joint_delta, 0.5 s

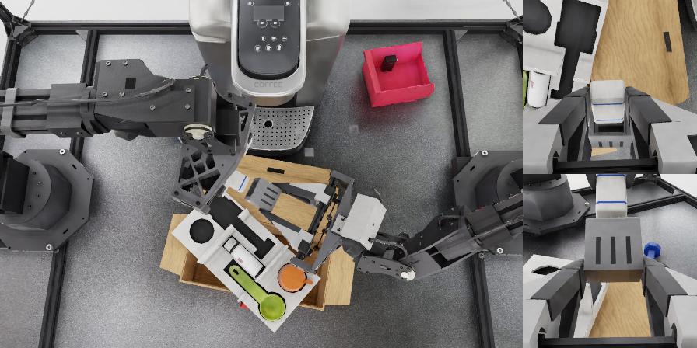R joints 26 6 41 -117 60 143, -36 -2 211, 43 90 -11, 90 -43 0, 37. L joints 1 6 -7 -1 92 -154, -3 69 252, -1 0 -100, 91 -42 -1, 24. Camera -165 1 815, 27 2 -96, 1 -100 -2

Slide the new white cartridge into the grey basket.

R500500500500500500489 L485523464525529491489
